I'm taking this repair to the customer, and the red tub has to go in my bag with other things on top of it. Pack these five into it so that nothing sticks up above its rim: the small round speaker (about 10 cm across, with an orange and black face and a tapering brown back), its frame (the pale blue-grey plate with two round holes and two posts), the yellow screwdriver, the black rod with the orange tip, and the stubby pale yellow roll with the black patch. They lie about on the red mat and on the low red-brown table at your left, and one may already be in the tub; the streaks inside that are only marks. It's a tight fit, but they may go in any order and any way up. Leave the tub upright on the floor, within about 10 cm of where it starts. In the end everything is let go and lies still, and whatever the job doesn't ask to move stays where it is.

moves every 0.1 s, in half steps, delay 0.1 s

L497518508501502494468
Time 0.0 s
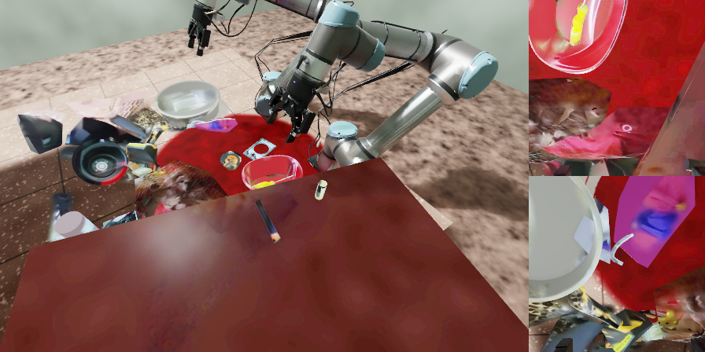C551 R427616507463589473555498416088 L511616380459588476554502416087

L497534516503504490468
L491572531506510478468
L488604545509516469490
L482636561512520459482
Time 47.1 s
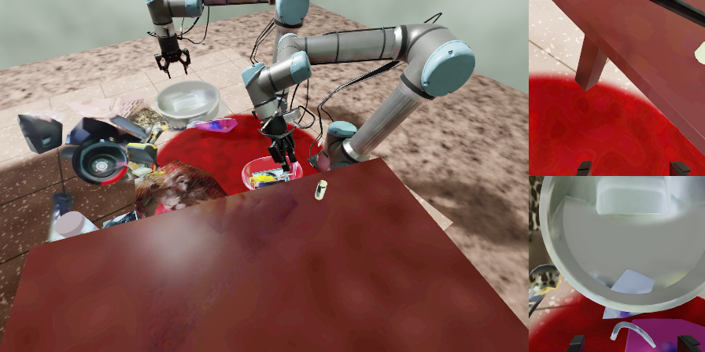C551 R404643511500600500589500545072 L525649379542576450451472417060

L520366409473552395500
L515390425480538412500
L509426451488524439500
L505454470493514463500
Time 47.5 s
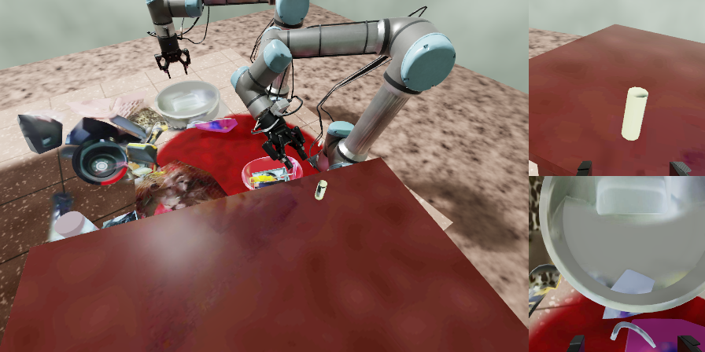C551 R404643511500600500589500545072 L528634369555549432426490433060

L501474484496508480500
L501486492499504490500
L500492496
L500496498
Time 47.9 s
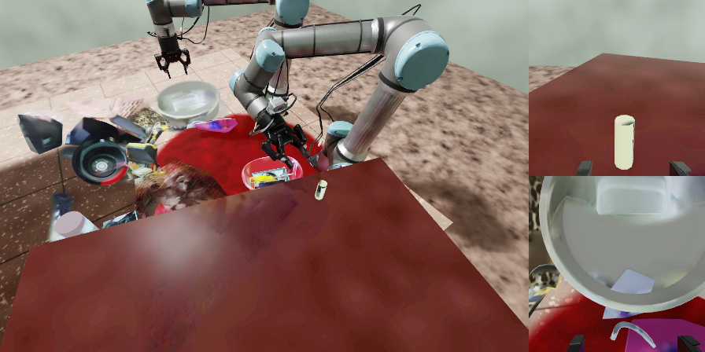C551 R404643511500600500589500545072 L528629365557538427421500438060

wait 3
L512506483
L523514468
L548530440
L568544416
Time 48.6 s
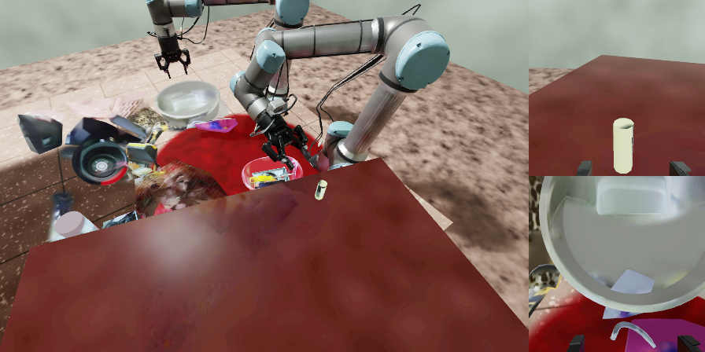C551 R404643511500600500589500545072 L529629363557537427421501438060

L572546410
L570546412
L561538425
L552532438
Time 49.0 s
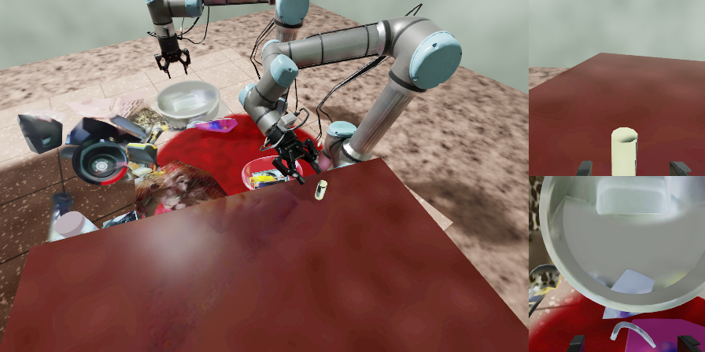C551 R404643511500600500589500545072 L537634353557537427421501438060

L536522457498500500460
L522514474498500500460
L513506487500500500460
L507504495
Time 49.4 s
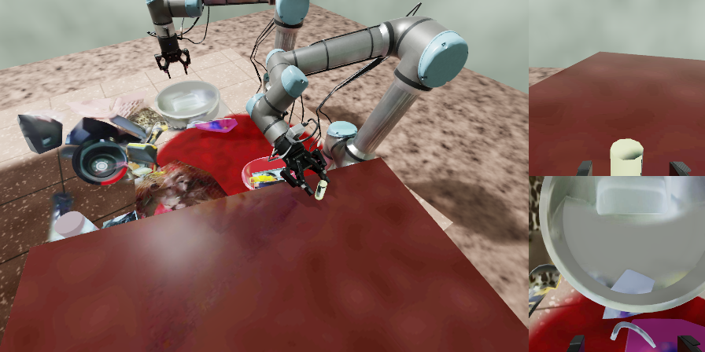C551 R403643511500600500589500545072 L542637347557537427421501438053

L504502498500500500460
L502502498500500502468
L502502500500500502479
L502502500500500502480
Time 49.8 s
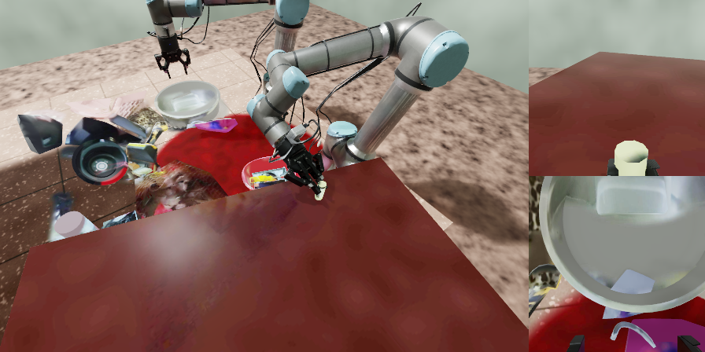C551 R403643511500600500589500545072 L542637347557537427421500438020

L502502500500500500481
L502502500500500500481
L502502500500500500481
L502480500
L502460500
L500418504504500498490
L497382508506500497490
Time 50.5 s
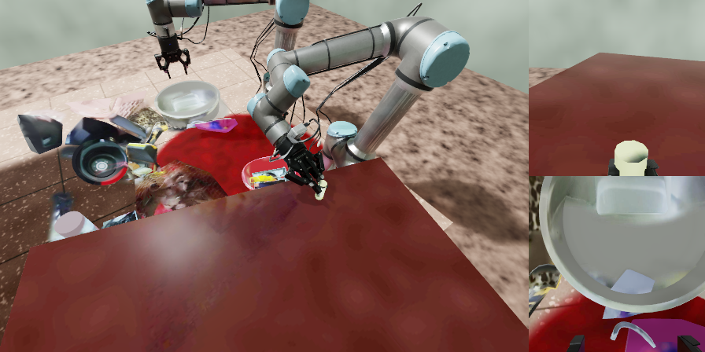C551 R403643511500600500589500545072 L543635347557537427421500438019

L480426546540512482490
L462480583571524466490
L445542616600538457490
L435586637619550451490
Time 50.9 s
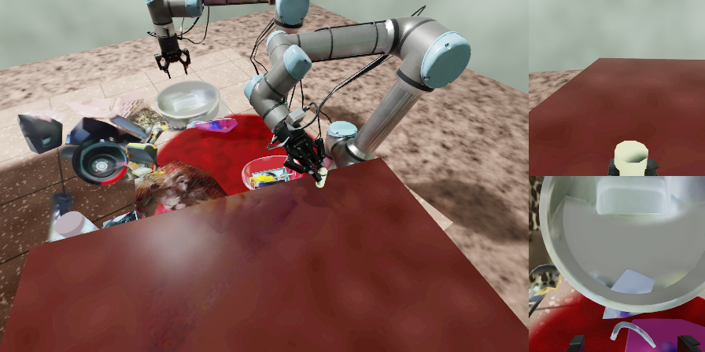C551 R403643511500600500589500545072 L541626351557543430420514442019

L428610648627560451490
L424622654631568454490
L423628658632578458490
L421632659632584464490
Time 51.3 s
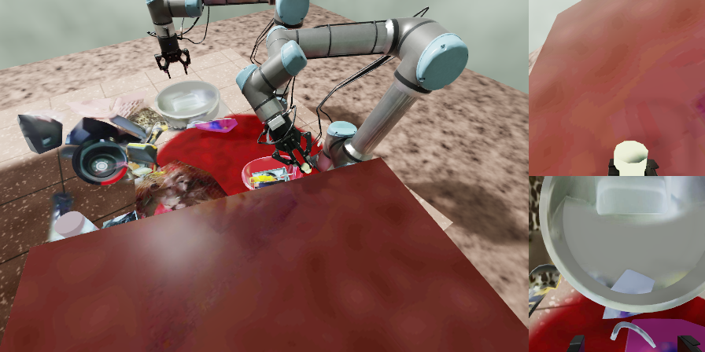C551 R403643511500600500589500545072 L532638368554564446417552479019

L421632659631590472490
L423632660628594480490
L423632660626598487490
L423630660623602495490
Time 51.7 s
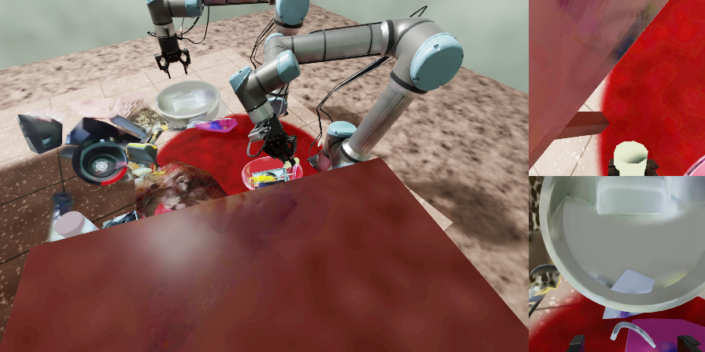C551 R403643511500600500589500545072 L523654387549581468429558539019

L426626654616600503490
L428620648610598508490
L441600623591584512490
L453580602573568513490
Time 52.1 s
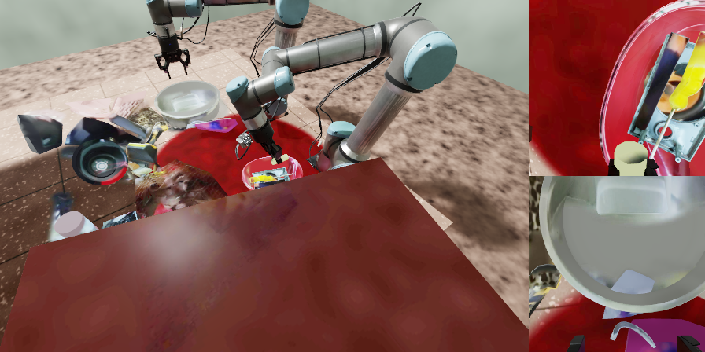C551 R403643511500600500589500545072 L514669405541591493456527585019

L468554569549546511490
L482534543530528507490
L490518523516516503490
L497510512508508503490
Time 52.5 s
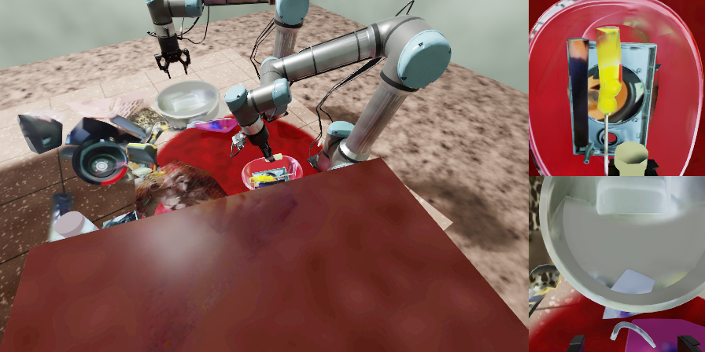C551 R403643511500600500589500545072 L510676414537593506475504597019

L499506506
L500504504
L500502504
hold
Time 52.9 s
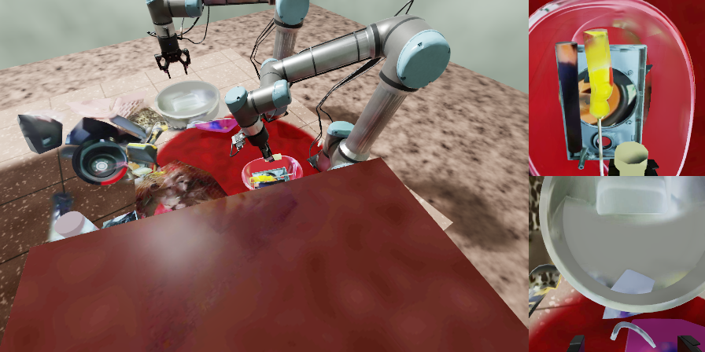C551 R403643511500600500589500545072 L509678416536593507478501598019

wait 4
L506520505
L511540507
L513574509
L513602509
L511606507
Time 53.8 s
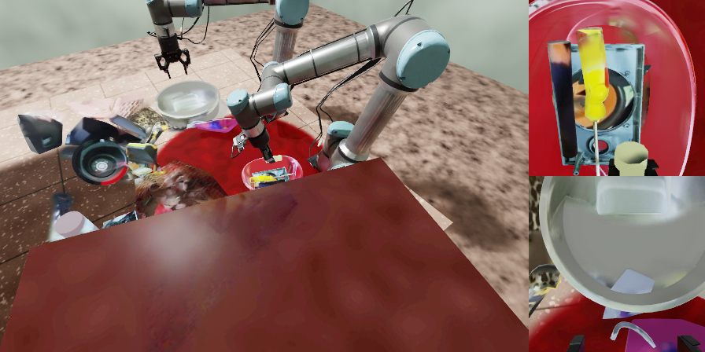C551 R403643511500600500589500545072 L510682417536593508478500598019

L508602505
L506586503
L504572502
L502550500
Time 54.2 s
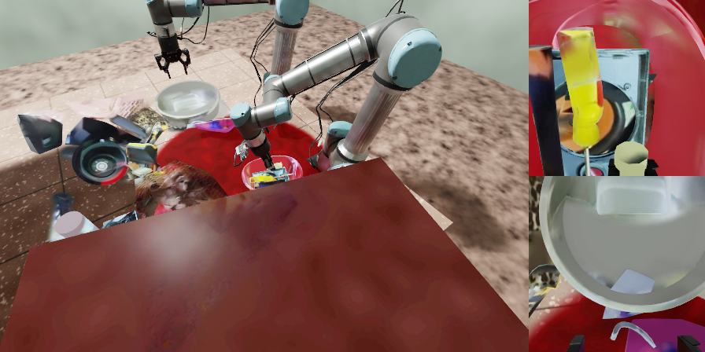C551 R403643511500600500589500545072 L511694417536593508478500598019

L500532500
L500518500500498498514
L500508500500498498510
L500504500500498498510
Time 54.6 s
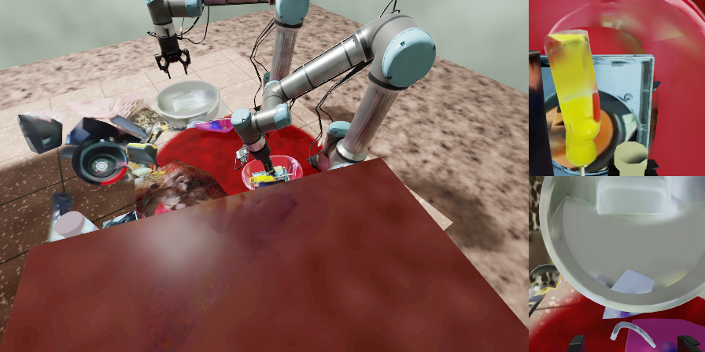C551 R403643511500600500589500545072 L511699418536593508478500598019

L500502498500500500510
L500500498500500500505
hold
hold
